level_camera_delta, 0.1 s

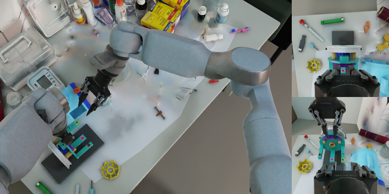R -203 1108 373, -51 72 -48, -69 0 73, 40. L -250 1106 269, -2 100 -1, -69 0 73, 22. Camera 1280, 0 94 35, 100 0 0

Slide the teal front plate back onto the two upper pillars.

R500500500500500500501 L500503501500500500478
